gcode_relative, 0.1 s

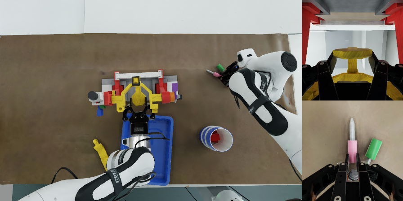R 683 -366 20, 12 23 -97, 88 -48 -1, 17. L 552 60 124, 97 4 -23, -5 100 0, 64. Camera 459 2 858, 12 0 -99, -1 -100 0

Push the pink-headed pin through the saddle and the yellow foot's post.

T1 G91 G1 X-0.5 Y-0.3 Z7.4 A0.0 B0.0 C0.0 S0.0
T2 G91 G1 X0.0 Y0.0 Z0.0 A0.0 B0.0 C0.0 S23.7
